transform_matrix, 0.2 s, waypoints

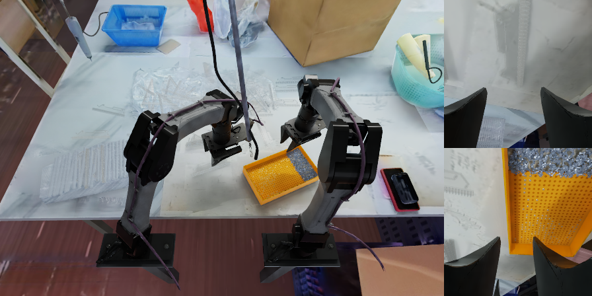R 313 -230 110, 2 1 -100, -90 -43 -2, 36. L 289 29 76, -1 0 -100, -92 -39 1, 61. Camera -173 -2 838, 54 0 -84, 0 -100 0
right matrix: 0.427 -0.904 0.018 0.313 -0.904 -0.427 0.011 -0.230 -0.002 -0.021 -1.000 0.110; gripper: 0.036
left matrix: 0.391 -0.920 -0.008 0.289 -0.920 -0.391 0.005 0.029 -0.008 0.005 -1.000 0.076; gripper: 0.061

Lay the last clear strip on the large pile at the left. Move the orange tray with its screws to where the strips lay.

right matrix: 0.409 -0.912 -0.017 0.316 -0.912 -0.409 0.009 -0.229 -0.015 0.011 -1.000 0.091
left matrix: 0.365 -0.931 -0.016 0.288 -0.931 -0.366 0.014 0.021 -0.019 0.010 -1.000 0.063; gripper: 0.062
